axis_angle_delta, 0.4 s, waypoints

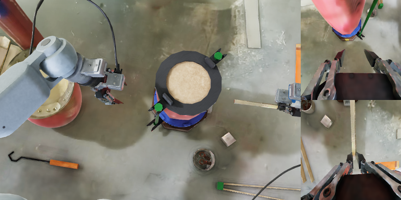R 454 -341 117, 4 17 -98, 100 6 5, 13. L 382 174 200, 1 -49 -87, -100 -2 0, 59. Camera 133 39 1247, 23 4 -97, 18 -98 0

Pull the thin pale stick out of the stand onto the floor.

right position: -1.1 -1.6 -5.3; rotation: 0.00 0.48 -0.88 3.4; gripper: 0.0
left position: 0.0 0.0 0.0; gripper: 6.0
